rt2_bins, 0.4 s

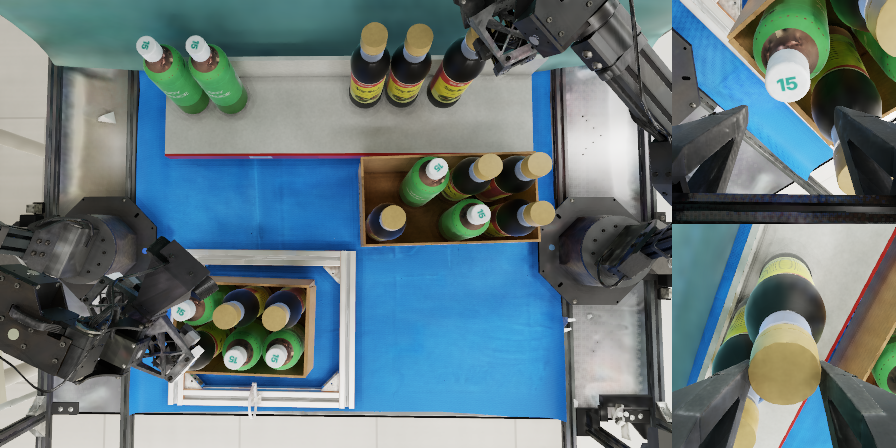R 287 -176 313, 8 -14 -99, -92 -39 -1, 35. L -96 251 257, 0 0 -100, -66 -75 0, 48. Camera 3 2 870, 6 2 -100, 0 -100 -2

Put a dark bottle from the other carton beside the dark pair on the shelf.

0 130 128 124 128 127 121 255 128 128 123 128 128 128 58
